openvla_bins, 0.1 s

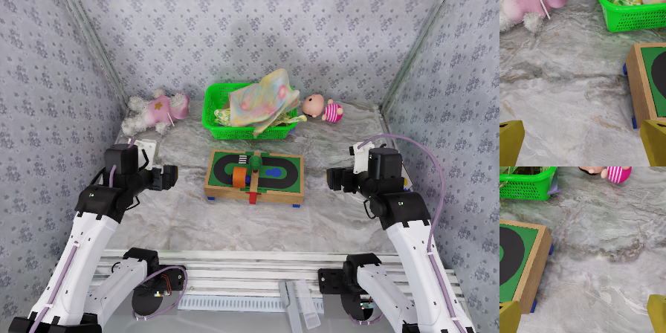R 279 13 764, -7 -28 96, 99 -9 4, 84. L -267 6 778, 10 -26 96, 99 10 -8, 81. Camera 869, -1 -56 -83

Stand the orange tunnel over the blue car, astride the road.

128 128 128 128 128 128 230 128 128 128 128 128 128 223
